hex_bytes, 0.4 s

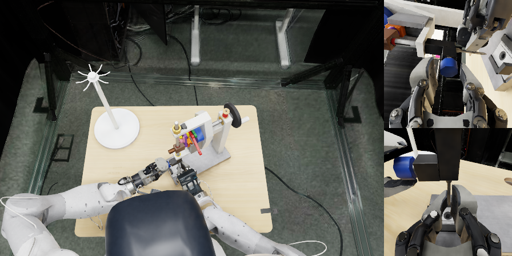R -24 1163 409, -48 1 88, 87 -2 48, 4. L -75 1122 391, 86 -2 51, 10 99 -13, 36. Camera 1255, 2 90 44, 100 -2 0

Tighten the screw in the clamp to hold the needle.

800800800800800800FFF8128047F97E7804513B5F
